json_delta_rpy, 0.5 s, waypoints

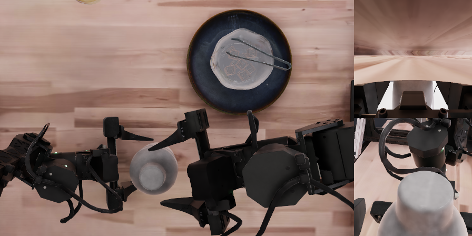R -104 4 223, -21 90 -38, 98 22 -1, 80. L -107 37 36, 4 -96 -27, 100 5 0, 80. Camera -3 -6 722, -2 -2 -100, 0 -100 2

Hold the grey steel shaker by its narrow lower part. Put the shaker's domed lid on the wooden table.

{"right": {"position": {"x": -2.3, "y": 8.2, "z": -1.5}, "rotation": {"roll": 0.2, "pitch": 0.2, "yaw": 0.1}}, "left": {"position": {"x": 0.5, "y": -8.9, "z": 0.0}, "rotation": {"roll": -0.6, "pitch": -0.5, "yaw": -0.6}}}
